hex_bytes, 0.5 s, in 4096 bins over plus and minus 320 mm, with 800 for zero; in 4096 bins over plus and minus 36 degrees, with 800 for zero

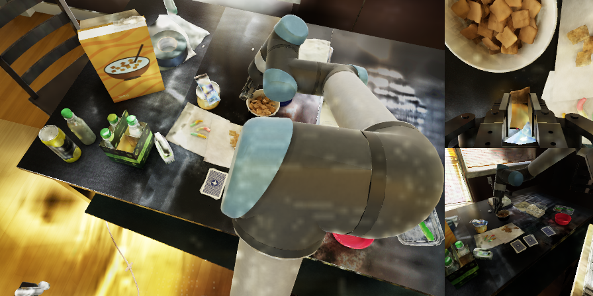R 73 735 574, -31 94 10, -33 0 -94, 17. Camera 855, 0 89 45, 100 0 0

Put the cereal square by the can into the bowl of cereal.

93D78F86B812988805CEC
